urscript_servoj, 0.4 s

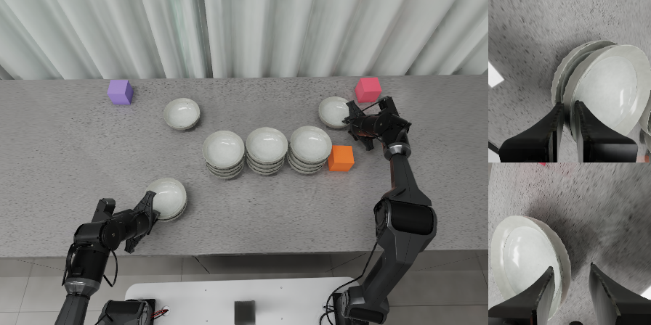R joints -10 115 -96 20 45 39, 522 -350 41, 55 9 -83, -72 -46 -52, 31. L joints -4 58 -43 -15 52 -63, 232 234 73, 45 -20 -87, 77 -41 49, 10. Camera 0 5 850, 44 -2 -90, -3 -100 0
servoj([-0.1762, 2.0018, -1.6751, 0.3429, 0.7840, 0.6838]) # right
rq_move(176) # right
servoj([-0.0632, 1.0043, -0.7452, -0.2645, 0.8993, -1.1066]) # left
rq_move(230) # left

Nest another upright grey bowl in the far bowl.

servoj([-0.1678, 1.9943, -1.6825, 0.3374, 0.7795, 0.6872]) # right
rq_move(173) # right
servoj([-0.0689, 1.0020, -0.7324, -0.2438, 0.8854, -1.1198]) # left
rq_move(255) # left
